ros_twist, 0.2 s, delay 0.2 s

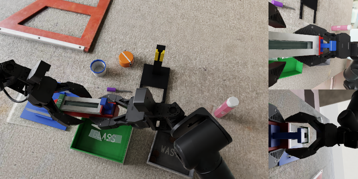R 327 163 137, -8 93 -35, 99 5 -9, 52. L 324 199 122, 0 -80 -60, -99 -7 9, 79. Camera 157 -5 761, 40 10 -91, 25 -97 0

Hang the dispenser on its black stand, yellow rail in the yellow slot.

right_twist: {linear: {x: 0.000, y: 0.000, z: 0.000}, angular: {x: 0.00, y: 0.00, z: 0.00}}
right_gripper: {position: 0.038}
left_twist: {linear: {x: -0.003, y: -0.003, z: 0.000}, angular: {x: 0.00, y: 0.01, z: -0.01}}
left_gripper: {position: 0.037}
